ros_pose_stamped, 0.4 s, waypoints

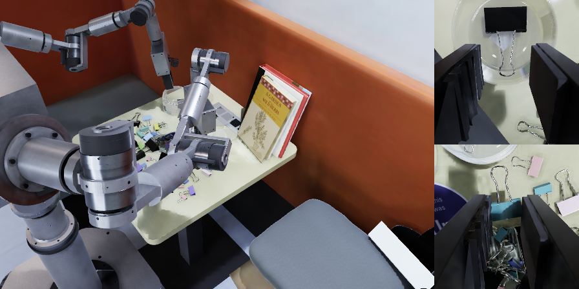R 442 -72 87, 0 1 -100, -27 -96 -1, 19. L 517 210 120, 12 -8 -99, -56 -83 0, 30. Camera -107 -822 939, 46 56 -69, 77 -64 -1
right_pose: {position: {x: 0.4420, y: -0.0719, z: 0.0871}, orientation: {x: -0.991, y: 0.134, z: -0.001, w: 0.005}}
right_gripper: {position: 0.0189}
left_pose: {position: {x: 0.5166, y: 0.2102, z: 0.1197}, orientation: {x: 0.954, y: -0.290, z: 0.070, w: 0.019}}
left_gripper: {position: 0.0305}

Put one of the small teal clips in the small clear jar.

right_pose: {position: {x: 0.4876, y: -0.0700, z: 0.0843}, orientation: {x: -0.996, y: -0.001, z: -0.075, w: 0.052}}
right_gripper: {position: 0.0061}
left_pose: {position: {x: 0.5166, y: 0.2103, z: 0.1198}, orientation: {x: 0.954, y: -0.290, z: 0.071, w: 0.019}}
left_gripper: {position: 0.0295}
